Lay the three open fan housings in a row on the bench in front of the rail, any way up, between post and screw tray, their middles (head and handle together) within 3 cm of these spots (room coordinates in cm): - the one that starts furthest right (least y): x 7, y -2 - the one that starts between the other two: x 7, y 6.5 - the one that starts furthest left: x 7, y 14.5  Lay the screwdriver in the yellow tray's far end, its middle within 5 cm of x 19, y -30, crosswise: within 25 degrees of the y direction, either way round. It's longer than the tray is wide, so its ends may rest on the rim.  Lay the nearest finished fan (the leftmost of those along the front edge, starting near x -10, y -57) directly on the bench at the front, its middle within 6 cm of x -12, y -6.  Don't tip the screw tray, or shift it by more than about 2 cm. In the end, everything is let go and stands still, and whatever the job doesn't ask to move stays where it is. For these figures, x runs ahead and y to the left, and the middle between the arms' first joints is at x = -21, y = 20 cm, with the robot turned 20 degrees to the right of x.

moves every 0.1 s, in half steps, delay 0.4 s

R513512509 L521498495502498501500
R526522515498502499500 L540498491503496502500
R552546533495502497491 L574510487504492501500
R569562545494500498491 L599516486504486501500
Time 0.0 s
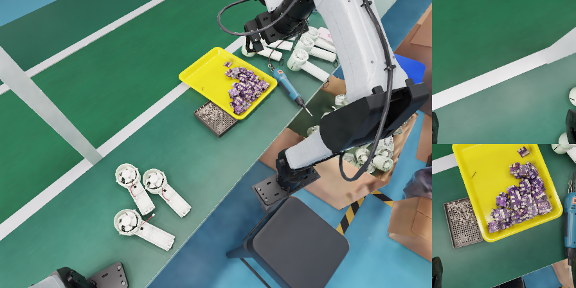C560 R528598384476587544587498550098 L376599298477588542588500548098

R585582556491496496488 L616528487504480498494
R589594561488492497492 L617538488502472494494
R591596562489490498488 L617550492497464493494
R593596563489490498492 L615558494493458495500
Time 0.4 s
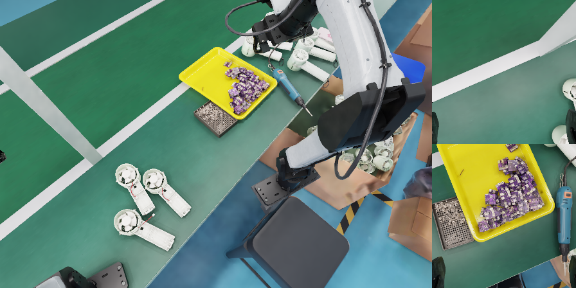C560 R538604389481588544590498543090 L388603297479589541589500545098

R588600562489492498489 L614556496496454495500
R584606562489492498492 L613552497501450496500
R564616551488494499489 L618544501505450493494
R547622542490494500493 L624538502508452491494
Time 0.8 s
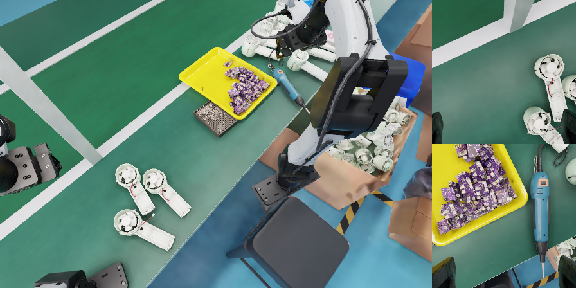C560 R556621401486591538592498539075 L414612296483592536589499545090

R520612528493494500495 L629536503510454490495
R506600516494496501500 L635534505509458487500
R497572505494496501500 L636538510510460485500
R494554501 L638546514510464482500
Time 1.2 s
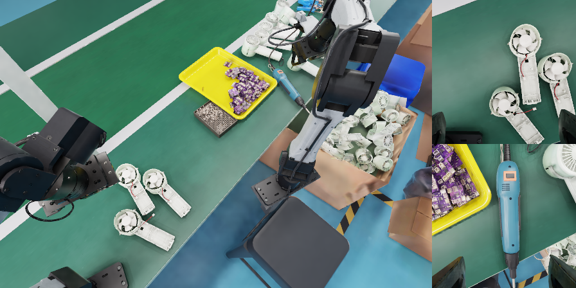C560 R570639411488594533592498539061 L437622295480594528583501555085

R496530502 L609574514506466487494
R497518501 L581596512500470490494
R497512501 L543596512499478494500
R497510501 L516590508497484498500
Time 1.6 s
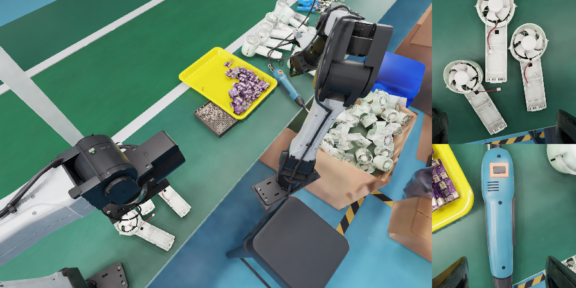C560 R571652414488594531592499539059 L459632295478594525575500566083

R498510499 L504564505498492499500
R498510499 L499544504
R498510499 L499524502
R498510499 L499512502
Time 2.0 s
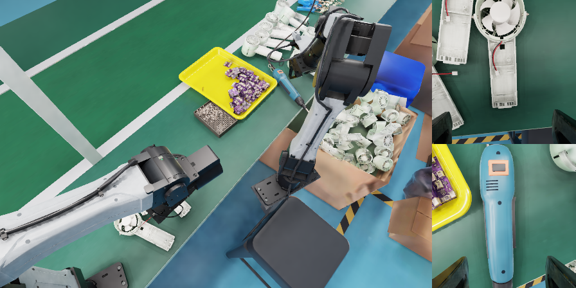C560 R571653414487594531592499539059 L470648298480595524567496574077

R497510501 L499506502
R497510501 L499504502
R498508499 L499506502
R498504499 L499504502
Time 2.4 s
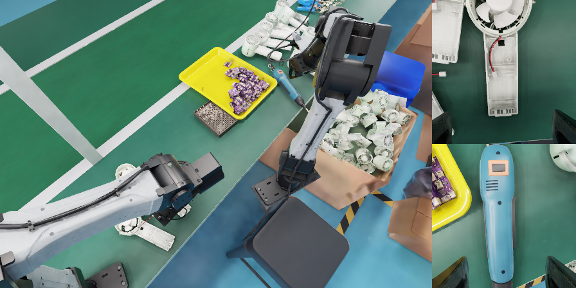C560 R571653414487594531592499539059 L470653298480595523567496574077

R497504501 L499504502
R497504501 L499504502
R497504501 L499504502
R497504501 L499504502
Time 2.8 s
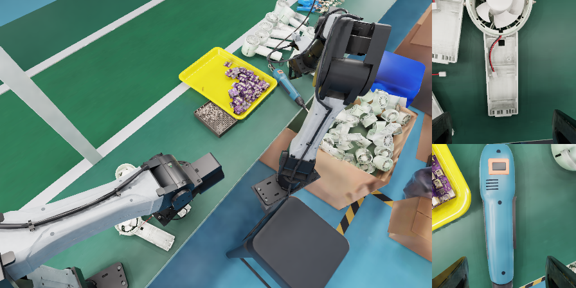C560 R571654414487594531592500540059 L470653299480595523566496575077

R497504501 L499504502
R498504499
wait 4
R496514499 L498514503
R491530499 L498530506500498500500
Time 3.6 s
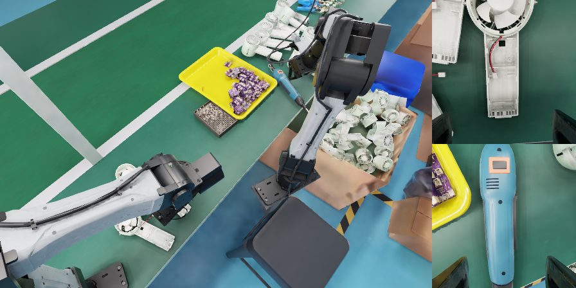C560 R571655414487594530592500540059 L470654299480595523566496575077

R486552495499498502500 L493552507
R483566496 L490566508
R485568497 L489566505
R487562498 L491560503
R490548500 L492548502
R492540502 L492540502498502503500
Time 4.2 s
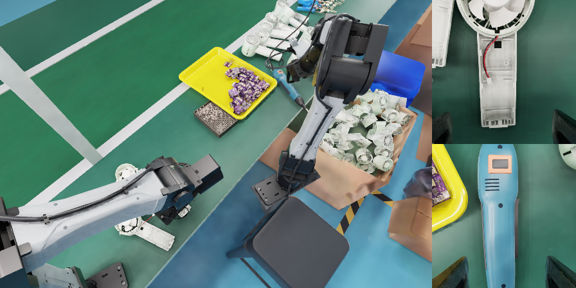C560 R570662414487594532591498541059 L470661301481595523564494576077

R494530501 L493530500
R494524498497502501500 L493522500498504503500
R495516497 L494512498498504503500
R495510497497502501500 L496508499498504503500
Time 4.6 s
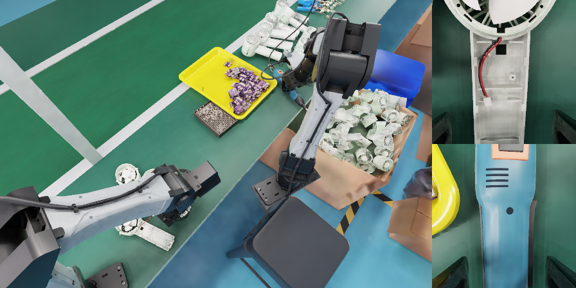C560 R568672414487594531591499542059 L469671301480595523563495577077

R496506495496502502460 L498504499498504503460
R496506495496502502460 L498504499498504503460
R496508495496502502463 L500502500499504502460
R495508494496502502471 L500502500499504502460
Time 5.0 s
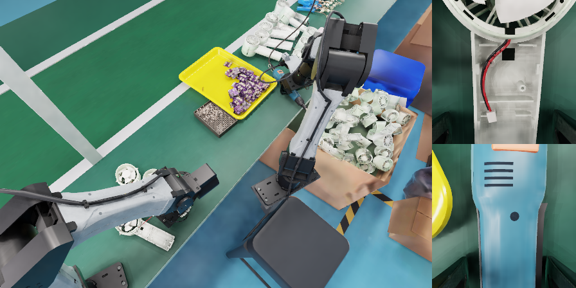C560 R568674414487594531591499543059 L468674301479595522563496578077

R495508494496502502471 L500502500499504502461
R495508494496502502471 L500502500499504502461
R495508494
R499464509503502499490 L512470511503504495490
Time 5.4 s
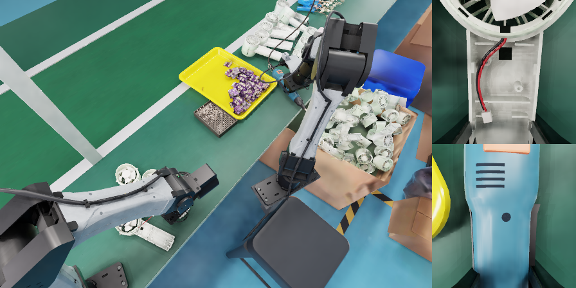C560 R568674415487594531591499542030 L468674301478595522563497577040

R502422526511502498490 L526438522510504490490
R502378528514502497490 L527412528511504488490
R505338532519500496490 L526388532512502486490
R485302550527514496490 L523390559513502487490
R466280571534528499490 L521402587512502489490
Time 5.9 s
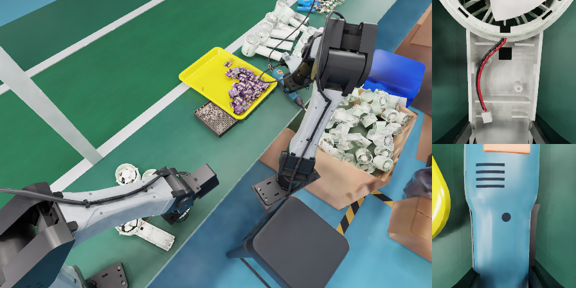C560 R568674414486595529591500542031 L467674301478595521564498577040

R420326586532544503490 L520428613511504491490
R387384588524556507490 L518456623509504494490
R367428581517564511490 L515478624506506499490
R367448581513570513490 L515482624506508499490
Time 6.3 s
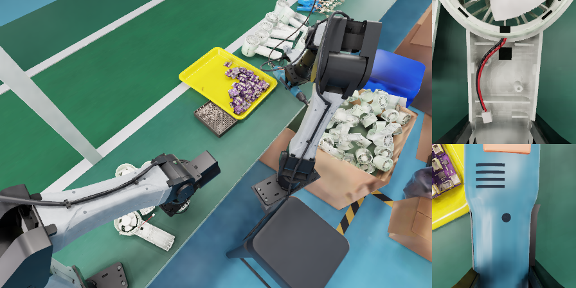C560 R564658413487597522592503538031 L470661307481596522563494578040

R373456583513574513490 L517478628508508498490
R375454584515576513490 L517476628509508497490
R374448586518576512490 L516478622509508497490
R373444587520578514490 L514480618508508496490
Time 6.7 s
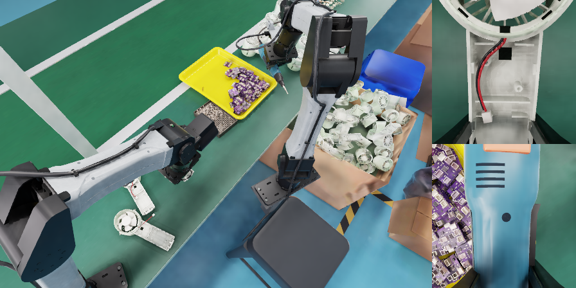C560 R541651423490596528598505519031 L471658328482595524561491578040

R377446588523576513490 L513488606507506497490
R381450586525574512490 L513496598508506496490
R402468576527568511490 L513514574507506497490
R421484570527564511490 L511528556507506497490
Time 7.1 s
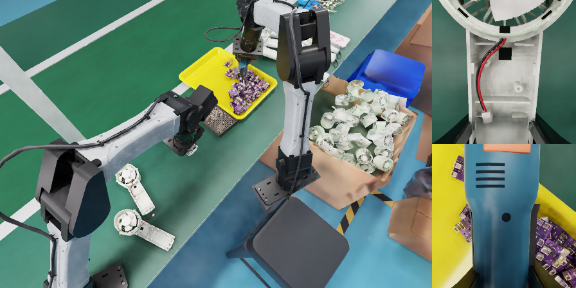C560 R517654432495596527599508488031 L473658348484595527562489578040

R462510549520554506490 L505542525502504501490
R491528535518544502490 L503548509500504500490
R507518532517532500490 L500540500
R515510525516522498490 L496538495
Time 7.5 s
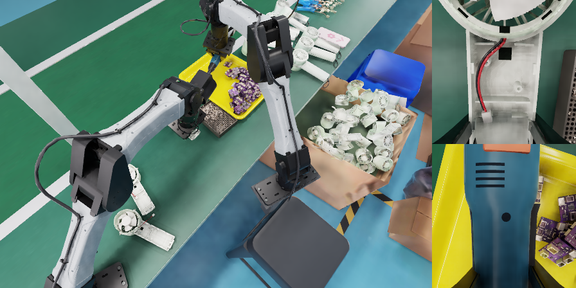C560 R496659440501596529591511461031 L473664361485595527563488577040

R518508520511514498490 L498522499
R519510515508510498490 L499514502
R523496516507508497490 L499506502
R523492516507510497490 L499506502
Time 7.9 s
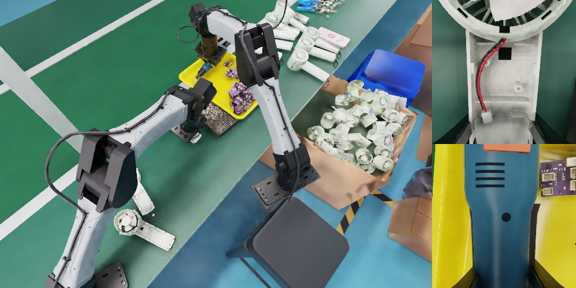C560 R492667443504595532585514449031 L474672362486595527563488576040

R523492516507508497490 L497506501
R523492516507508497490 L497504501
R525492517507510497490 L497506501
R525492517507508497490 L497504501
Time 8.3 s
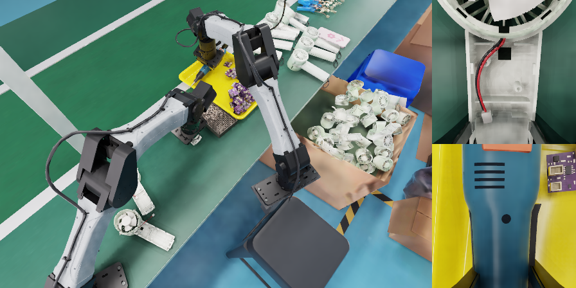C560 R491670442504594533585514449031 L474673362486595528563487576040

R523492516507508497490 L497504501
R523492516507508497490 L497504501
R525492517507508497490 L497504501
R523492516507508497490 L497504501
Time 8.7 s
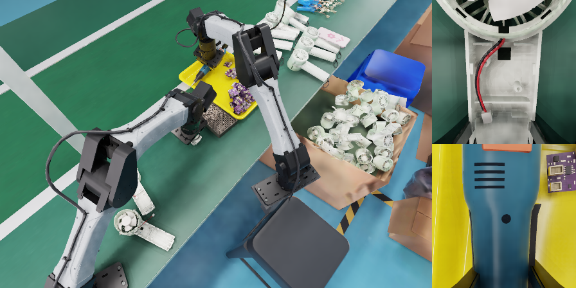C560 R491670442504594533585515449031 L474674362486595528563487576040

R523492516505508496490 L497504501
R525492517505508496490 L497504501
R525492517507508497490 L497504501
R525492517507508497490 L497504501
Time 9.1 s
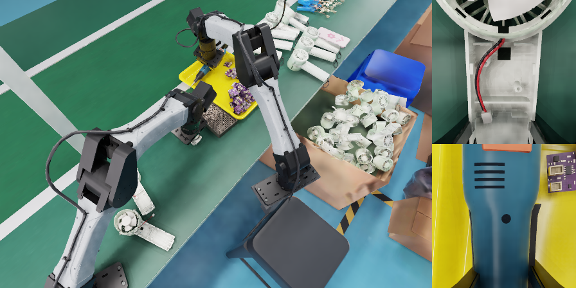C560 R491670442504594534584515449031 L474674362486595528564487576040

R525492517505508496490 L497504501
R523492516505508496490
R523492516505508496490 L497504501
R525492517505508496490 L497504501
R525492517505508496490
R525492517505508496490
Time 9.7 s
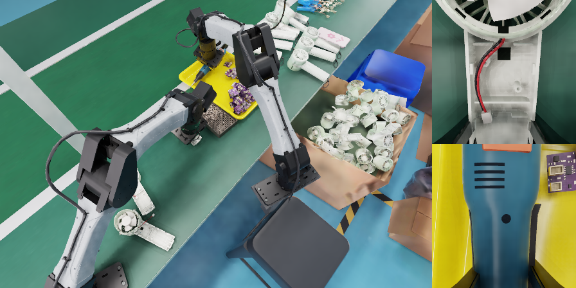C560 R491670442504594534584515449031 L474674362486595528564487575040

R525492517505508496490
R525492517505508496490
R523492516504508498490
R522492517504508498490
R520492516504508498490
R520492516506508499528 L498502499499498502523
R520492516504508498528 L498502499499498502523
R521492515504508498522 L498502499499498502520
R505492506 L499506494
R493492500 L499506494
R493494500 L499506494
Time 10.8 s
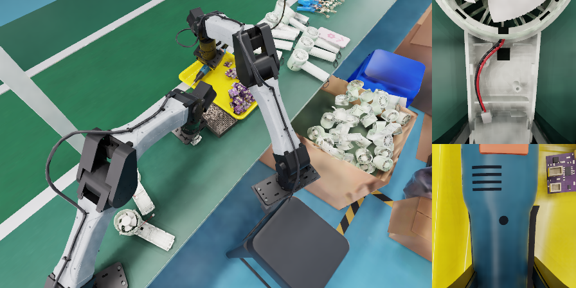C560 R494669444505594535583515446057 L474673363486595529564487575060

R488448504508498503500 L506464499502500497500
R483402508514498505500 L513424506509500494500
R491358499514504507500 L516382498509500494500
R497326491515510510500 L521344497513500492500
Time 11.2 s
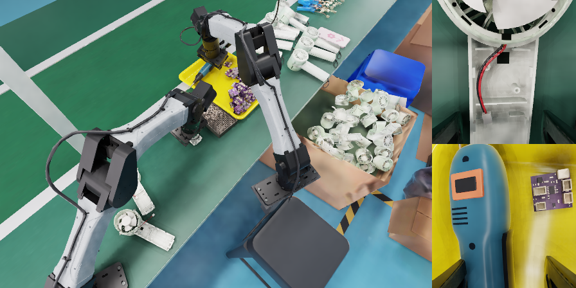C560 R495669445506594535582515445057 L474673363485594529564487575061

R535316488515532517500 L517316482515504489500
R571312492519550522500 L509304462515508489500
R617354492516566523500 L484322424511512491505
R644398494514572522500 L468340401512516489505
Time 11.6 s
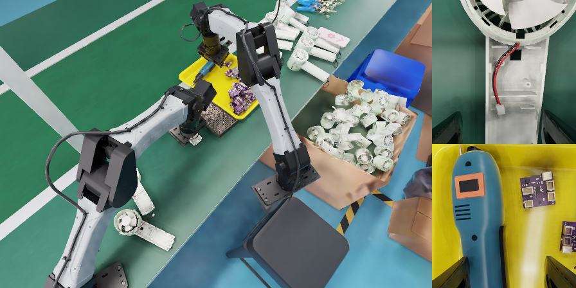C560 R498662442510595531581510442057 L472667360482595525564492576061

R654432484509572518505 L450376374506518492505
R649448483506570519505 L444408370503520492500
R643448486511568520500 L439432369503520492500
R641442485513568521500 L438440368501520491500
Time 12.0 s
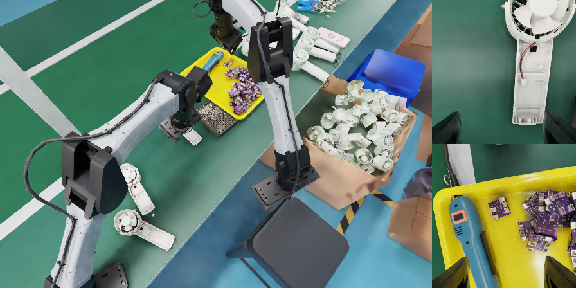C560 R516643440513594530558517420057 L466651349481596522566496575066

R639440491517568521500 L436440370503520492505
R636442496517568521500 L435442376504518491505
R634448495518566520505 L438472395503518492505
R633446501521566519505 L443500410503518492500
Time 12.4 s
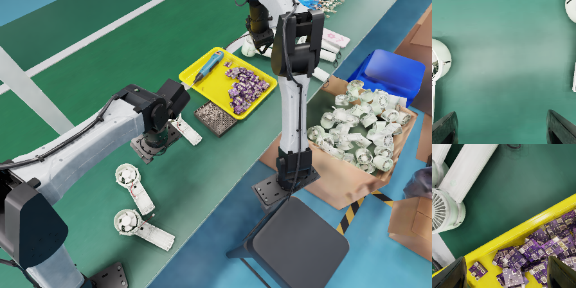C560 R546642439520595523520519404062 L453645326480596519571501570068

R624470510520562516500 L468536454499516494500
R617500517519560515500 L491554492496514495500
R572552518509542516500 L506540509499510494500
R534582521503528514500 L509526504496508495500
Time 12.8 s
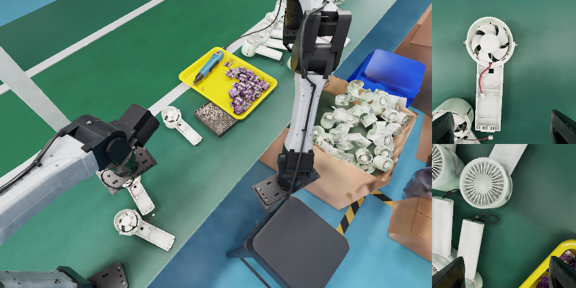C560 R574637437523595520479524405066 L440644308481596519575502566075

R502570516500512510500 L512502501500506493500
R482554512499502509500 L513490502503506492500
R480526508500498507500 L513484499504506491500
R479510505502496508500 L513484499504504491500
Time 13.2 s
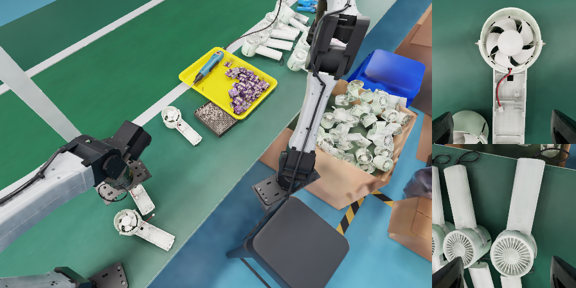C560 R595642439526595519451530418066 L438654308480597517577505563075

R479504505502496508500 L513484499504504491500
R478502504500494507500 L513482499506504492500
R479502505501494506500 L513482499505504493500
R479500505501494506500 L513480499505504493500
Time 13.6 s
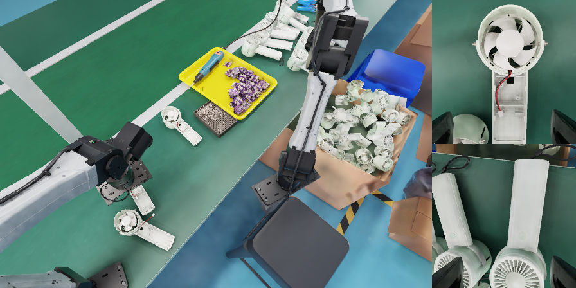C560 R595649440525595517448528419066 L438655308480597516578505563075

R479502505501494506500 L514480500505504493500
R479500505501494506500 L514480500506504492500
R479502505501494506500 L514480500506504492500
R479502505501494506500 L513480499505504493500
R479502505501494506500 L513480499505504493500
R481502504501494506500 L514480500506504492500
R481502504501494506500 L514480500506504492500
R482500505501494506500 L513480499505504493500
R484496506502496504500 L513480499505504493500
R484496506502496504500 L513480499505504493500
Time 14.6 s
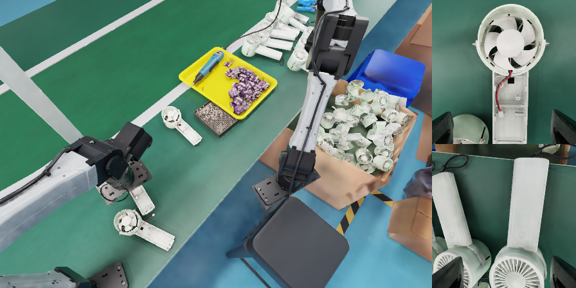C560 R595649440524595517448528419066 L438655308480597516578505563075

R485496504502496504500 L513480499505504493500
R484496506502496504500 L514480500506504492500
R485496504502496504500 L512480501506504492500
R485496504502496504500 L510480500505502493500
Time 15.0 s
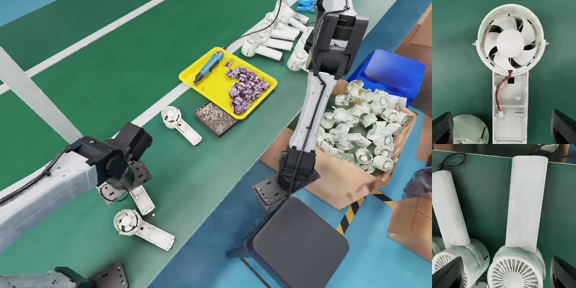C560 R595649440524596517448527419066 L438655308481597516578505563075

R485496504502496504500 L509480501505502493500
R485496504502496504500 L509480501505502493500
R485496504502496504500 L509480504506502495500
R485496504 L509480504506502495500
R488496504 L509480504506502495500
R491494503 L509480504506502495500
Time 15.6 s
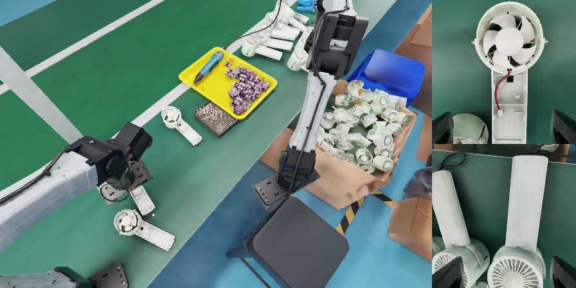C560 R594649440523596517448527419066 L438655308481597516578505563075

R492494502 L508480503506502495500
R492494502 L508480503506502495500
R493500503503500499500 L507496505506502495500
R494508501506502499500 L505510506506502495500
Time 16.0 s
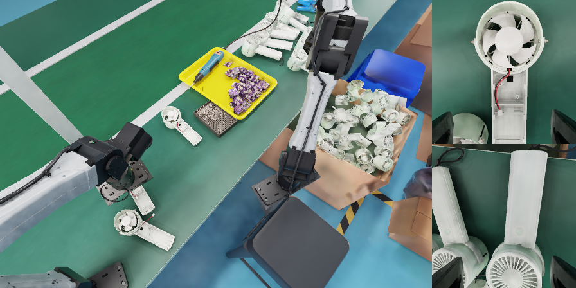C560 R594650440522596518448527419066 L438655308481597516578505563075

R496546499503508499500 L503536507503502495500
R498572496498512499500 L499556504
R501566498498510499500 L496564502
R503564502498506499500 L496562499
R504562501 L498548499
